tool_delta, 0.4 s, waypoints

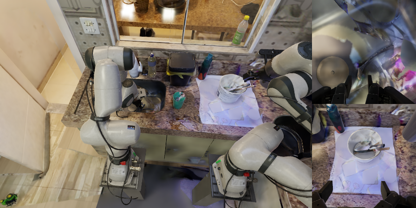R 498 677 617, 4 89 45, 100 0 -9, 89. L -145 1169 794, 12 98 16, 84 -1 -54, 34. Camera 1241, -1 82 57, 100 1 0

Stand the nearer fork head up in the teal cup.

R500500500500500500501 L491497558500501505499
